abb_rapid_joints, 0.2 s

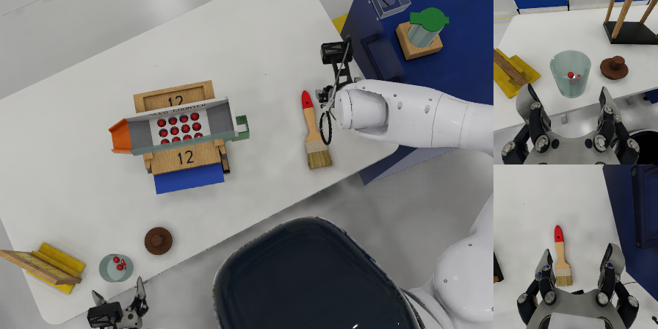R joints -8 -22 -6 -103 25 56 16, 445 -379 117, 41 -20 -89, -42 -91 1, 90. L joints 52 -26 11 -92 14 23 56, 328 295 46, 92 -30 -26, -31 -95 0, 99. Camera 195 26 1299, 17 -11 -98, -52 -85 0
T_ROB_R: MoveAbsJ [-7.9,-22.0,-6.4,-103.4,24.9,55.8,16.1], vmax, fine, tool0;
T_ROB_R: g_MoveTo 90.2;
T_ROB_L: MoveAbsJ [52.0,-26.0,11.3,-92.3,13.6,22.7,56.2], vmax, fine, tool0;
T_ROB_L: g_MoveTo 99.4;

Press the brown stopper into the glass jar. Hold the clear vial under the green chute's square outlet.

T_ROB_R: MoveAbsJ [-2.2,-18.3,-14.1,-109.1,31.4,57.8,4.2], vmax, fine, tool0;
T_ROB_R: g_MoveTo 90.1;
T_ROB_L: MoveAbsJ [53.2,-24.2,12.2,-94.8,13.8,23.7,57.2], vmax, fine, tool0;
T_ROB_L: g_MoveTo 100.6;
